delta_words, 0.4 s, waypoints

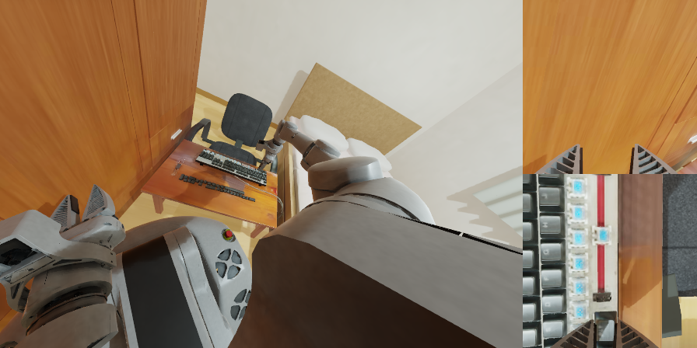R 267 641 698, 1 100 7, 11 -7 99, 13. L -251 402 184, -55 36 75, 70 -30 65, 35. Base. Head -43 54. Camera 687, 29 67 68, 92 -39 0

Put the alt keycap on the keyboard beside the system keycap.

R left 1 down 5 tipaway 0 close 3 L right 0 tipaway 0 open 1 B500500500 E500499
